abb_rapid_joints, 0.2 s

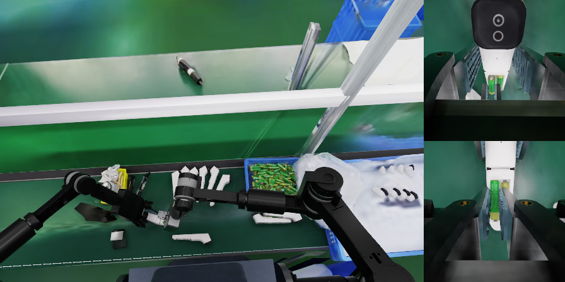R joints -16 107 -62 73 71 6, 284 145 38, 7 27 -96, 96 -28 0, 8. L joints 19 23 -104 73 -66 76, 308 205 24, -14 -46 -88, 96 -28 -1, 34. Camera 38 -20 1194, 46 -3 -89, -7 -100 -1
T_ROB_R: MoveAbsJ [-16.1,107.1,-62.0,72.7,70.9,5.9], vmax, fine, tool0;
T_ROB_R: g_MoveTo 8.3;
T_ROB_L: MoveAbsJ [18.6,23.5,-103.9,73.1,-66.5,76.4], vmax, fine, tool0;
T_ROB_L: g_MoveTo 34.4;

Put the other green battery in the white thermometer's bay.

T_ROB_R: g_MoveTo 0.0;
T_ROB_L: g_MoveTo 22.8;
